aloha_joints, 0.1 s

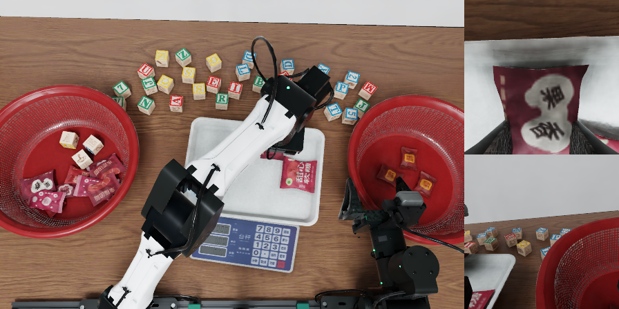R joints 3 0 2 -6 -1 6, 240 -237 186, 100 6 -7, 5 -100 -9, 100. L joints -43 129 119 -74 -3 -34, 349 -54 115, 11 -2 -99, -13 -99 1, 39. Camera 27 70 913, 35 -4 -94, -1 -100 4
[-0.749, 2.258, 2.076, -1.291, -0.055, -0.600, 0.38, 0.050, 0.005, 0.027, -0.100, -0.025, 0.096, 1.00]

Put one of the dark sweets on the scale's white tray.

[-0.742, 2.267, 2.050, -1.279, -0.058, -0.612, 0.51, 0.050, 0.005, 0.027, -0.100, -0.025, 0.096, 1.00]
